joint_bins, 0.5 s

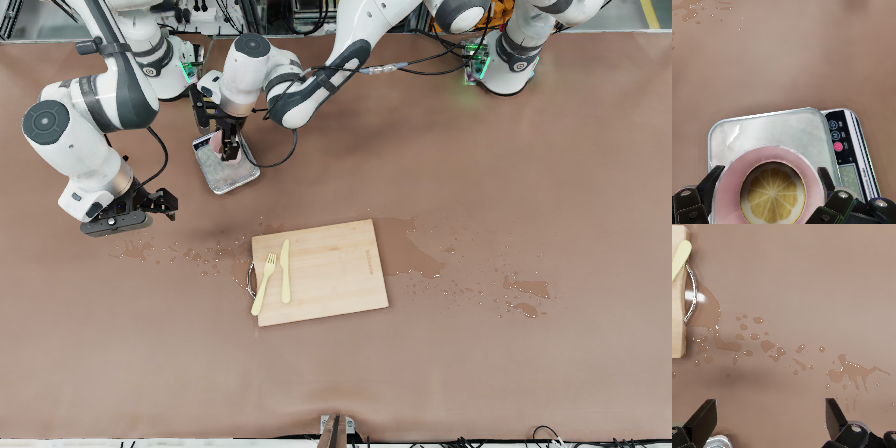R joints 7 3 5 -127 0 136 1, 545 -406 205, 8 2 -100, 22 -98 0, 85. L joints -66 59 -8 -64 9 150 -5, 291 -306 99, 15 -43 -89, -94 -33 0, 74. Camera 861 26 1043, -34 -2 -94, 0 100 -2

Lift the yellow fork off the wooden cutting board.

128 128 128 128 128 128 128 255 137 102 128 100 126 130 126 103
